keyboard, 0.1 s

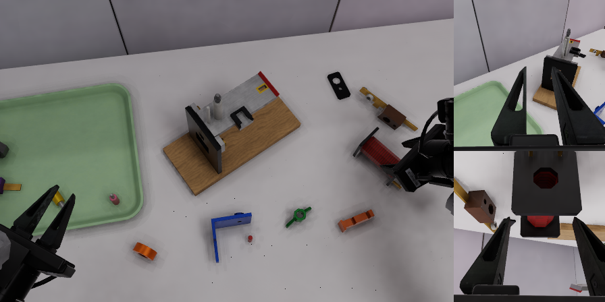R 284 846 322, -35 86 37, -72 0 -70, 56. L -209 655 185, 46 0 89, 89 0 -46, 22. Camera 912, 0 93 36, 100 0 0

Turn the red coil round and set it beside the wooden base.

R> a1 f4 w1 x2
